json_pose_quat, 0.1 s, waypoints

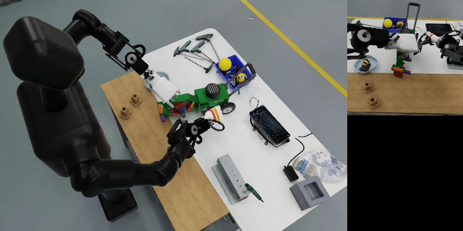R 573 -50 153, 23 85 -48, 96 -26 0, 28, tips -40 127 185, -43 176 203, -47 126 145, -65 132 133, -87 137 128. L 395 18 235, 5 -19 -98, 22 -96 19, 37, tips 36 103 196, 38 174 208, 41 119 149, 61 124 139, 84 127 136. Camera 92 -569 1270, 24 44 -86, 87 -49 0
{"right": {"position": [0.573, -0.050, 0.153], "rotation": [0.309, -0.684, -0.522, -0.405], "gripper": 0.028, "thumb": [-0.040, 0.127, 0.185], "index": [-0.043, 0.176, 0.203], "middle": [-0.047, 0.126, 0.145], "ring": [-0.065, 0.132, 0.133], "little": [-0.087, 0.137, 0.128]}, "left": {"position": [0.395, 0.018, 0.235], "rotation": [0.096, 0.989, 0.111, 0.014], "gripper": 0.037, "thumb": [0.036, 0.103, 0.196], "index": [0.038, 0.174, 0.208], "middle": [0.041, 0.119, 0.149], "ring": [0.061, 0.124, 0.139], "little": [0.084, 0.127, 0.136]}}

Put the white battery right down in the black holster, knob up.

{"right": {"position": [0.572, -0.056, 0.163], "rotation": [0.307, -0.684, -0.522, -0.406], "gripper": 0.034, "thumb": [-0.040, 0.128, 0.185], "index": [-0.044, 0.176, 0.203]}, "left": {"position": [0.396, 0.018, 0.235], "rotation": [0.094, 0.989, 0.109, 0.012], "gripper": 0.041}}
